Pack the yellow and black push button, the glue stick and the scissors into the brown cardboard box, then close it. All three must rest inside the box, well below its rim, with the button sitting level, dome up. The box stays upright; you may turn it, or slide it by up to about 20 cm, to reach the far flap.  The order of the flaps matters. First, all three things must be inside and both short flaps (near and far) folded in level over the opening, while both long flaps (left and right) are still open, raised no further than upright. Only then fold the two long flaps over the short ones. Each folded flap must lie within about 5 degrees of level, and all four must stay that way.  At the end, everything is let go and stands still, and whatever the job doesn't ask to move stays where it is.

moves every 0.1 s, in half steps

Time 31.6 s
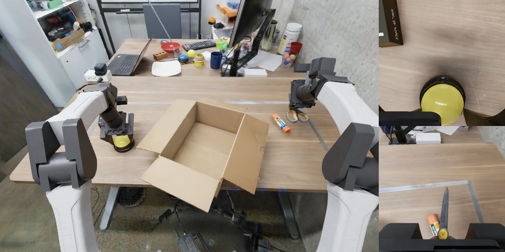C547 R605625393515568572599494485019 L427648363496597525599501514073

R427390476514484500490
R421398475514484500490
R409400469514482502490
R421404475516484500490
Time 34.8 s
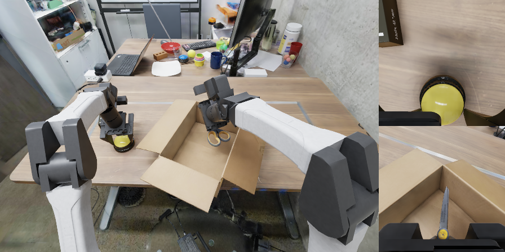C547 R518629365482573566594492534019 L427648363496597525599501514073

R488504511526504516490
R485494518530504516490
R480462526534504519490
R480468526532504518490
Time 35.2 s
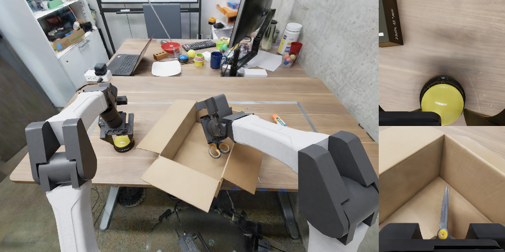C547 R519642363483573566594491534019 L427648363496597525599501514073

R478474525532502518490
R481486522528502516490
R481482518524502515490
R481478522524502515490
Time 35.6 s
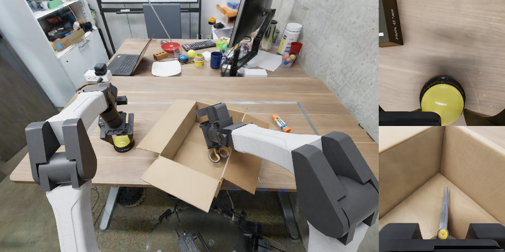C547 R519647363482571568594492533019 L427648363496597525599501514073

R478476525522502513490
R481482522520502513490
R481488520517502510490
R484494516515502510490
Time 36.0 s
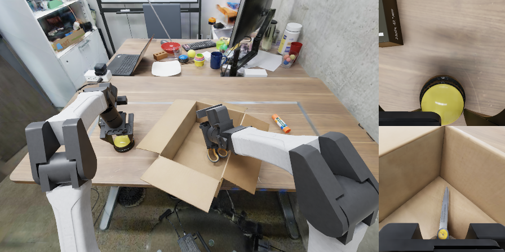C547 R519648364480567571594492533019 L427648363496597525599501514073

R484492512513502510490
R486492510513502510490
R486490512513502510490
R486492514513502510490
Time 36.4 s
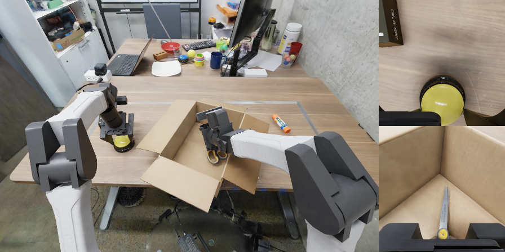C547 R519651364480567572594492533019 L427648363496597525599501514073

R486492512511502510490
R486488512511502508490
R486484510511502508490
R487484508511502508490
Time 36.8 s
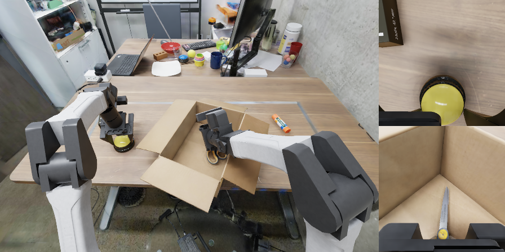C547 R518652365480566572594492533019 L427648363496597525599501514073

R487484508509502507490
R487484506509502507490
R489484507509502507490
R489484507509502507490
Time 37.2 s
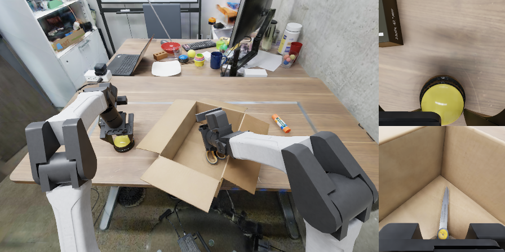C547 R518652365480565573594493533019 L427648363496597525599501514073

R493486505507502505490
R495486505505502505490
R497486504
R499486504
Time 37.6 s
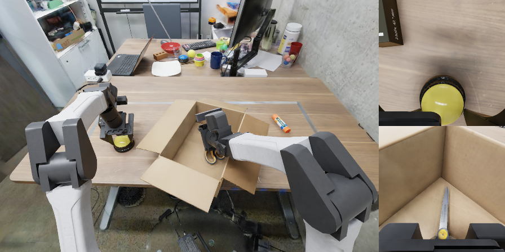C547 R517651365479563575595494532019 L427648363496597525599501514073

R500488502
R500490502
R502490502
R502490502
R500490502
R500490502
R500490500
R500490502
R502490502
R500492500
R500492500
R500492500
hold
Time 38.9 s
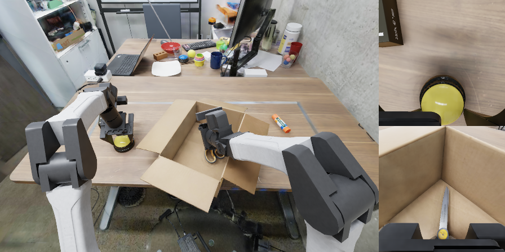C547 R517650365479562575595494531019 L427648363496597525599501514073

hold
hold
R502504500
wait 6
R500502500498498500528 L500500500500500500482
R500502500498498500528 L500500500500500500482
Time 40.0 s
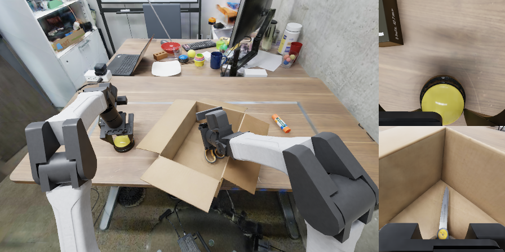C547 R517650365479562575595494531030 L427648363496597525599501514071

R501472496498498500526 L502500500500500500484
R501442494498498500505 L502500502500500500485
R499434494 L500500502500500500485
R496394499 L498460502500500500485
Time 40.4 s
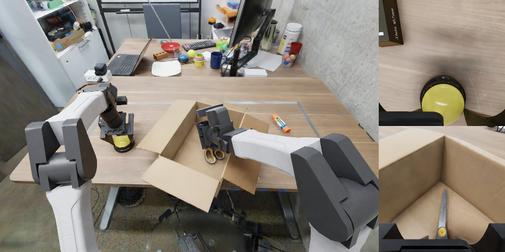C547 R517644365479563575595494531046 L427648363496597524599501514071

R496372501 L500418502
R501358496 L499378508512500502490
R503354492494500499500 L497352524529500506490
R524370487488500496500 L510344515536506505490
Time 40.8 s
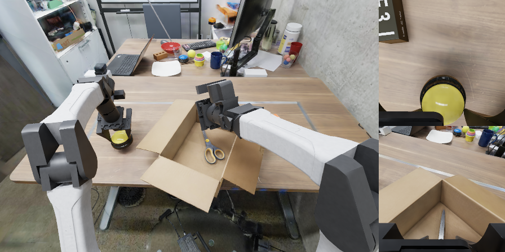C547 R515619368477558579595495531046 L428639361497598521599500514071

R547392484482500496500 L523324509540510505490
R546448476479500493500 L518342519542508506490
R569490479477500493500 L530348520544514506490
R579518481477496493500 L543364514542518506490
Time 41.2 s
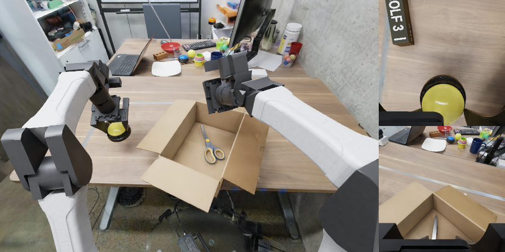C547 R523606369481560578596495528046 L430624359497595530599500511071

R588522488480494495500 L553372509538520503490
R564510491486492498500 L541392512534516503490
R560504492490490499500 L550402505530518502490
R558504492490488501500 L557410498528518502490
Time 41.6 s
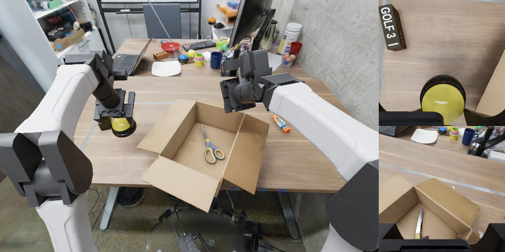C547 R536607370483564575596495526046 L438616357500594534600499503071

R568506493490488501500 L572410492526520502490
R553506493492490501500 L559418496524516501490
R559502494492492501500 L564428491522516501490
R557502494494490503500 L564438489518516500490
